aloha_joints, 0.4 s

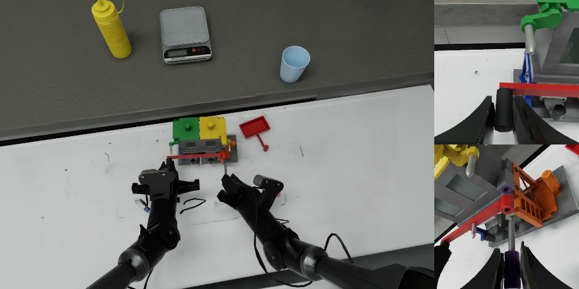R joints 45 100 -34 33 -39 34, 346 -56 95, 83 35 -43, -7 -70 -71, 12. L joints -42 104 -49 -62 -34 37, 403 93 96, 86 -7 -50, -8 -100 0, 13. Camera 161 1 794, 38 -5 -92, -14 -99 0
[-0.737, 1.819, -0.847, -1.088, -0.591, 0.648, 0.14, 0.779, 1.741, -0.602, 0.574, -0.683, 0.591, 0.12]

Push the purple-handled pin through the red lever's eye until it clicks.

[-0.737, 1.819, -0.847, -1.088, -0.591, 0.648, 0.00, 0.774, 1.746, -0.617, 0.576, -0.683, 0.583, 0.00]
